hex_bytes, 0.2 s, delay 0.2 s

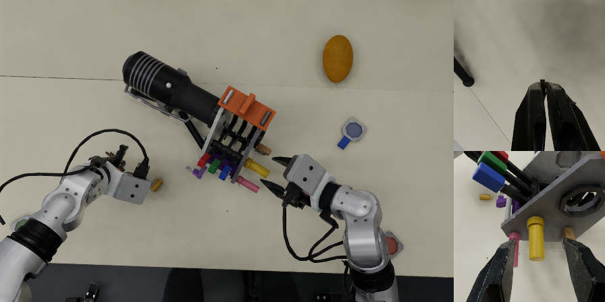R 80 706 143, -75 48 46, 51 -2 86, 38. L -212 782 174, 10 91 41, -43 41 -81, 3. Camera 840, 0 97 25, 100 0 0

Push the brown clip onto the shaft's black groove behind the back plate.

8008008008008008008AC84E7797C69378CA70AFFF
